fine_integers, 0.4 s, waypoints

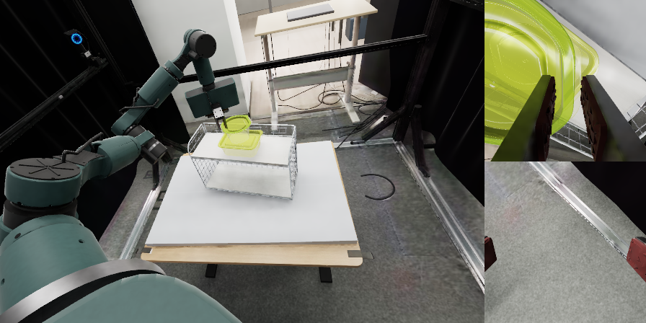R 597 -410 -20, 58 -1 -81, -5 -100 -2, 86. L 607 605 328, 0 0 -100, -86 52 0, 15. Base. Head 44 49. Camera 243 35 768, 42 60 -68, 67 -71 -21
59651,-40990,-1983,-29873,880,-9568,8593,60688,60535,32759,15430,-27361,-52,1479,0,0,0,7737,8495

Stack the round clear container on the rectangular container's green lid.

59676,-40963,-1976,-29855,864,-9580,8593,60718,60568,32039,15412,-27369,-101,0,0,0,2,7709,8492
